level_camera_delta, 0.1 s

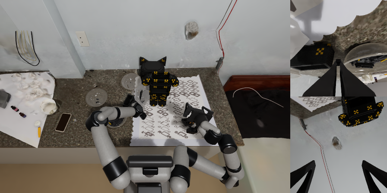R 259 715 399, -1 36 93, -96 -27 9, 89. L -114 1062 558, -42 87 25, -53 -2 -85, 6. Camera 1140, 0 84 54, 100 0 0

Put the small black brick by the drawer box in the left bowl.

R500500500500500500501 L470484524502498500494
